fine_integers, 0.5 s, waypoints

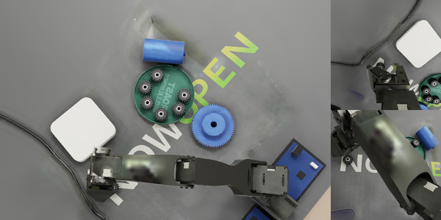R 158 129 32, 9 6 -99, 60 -80 0, 40. Camera 67 103 714, 12 -14 -98, -76 -65 0
15839,12947,3178,-29497,-9761,-1559,3967

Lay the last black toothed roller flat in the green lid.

15694,13152,3216,-29497,-9761,-1559,4082
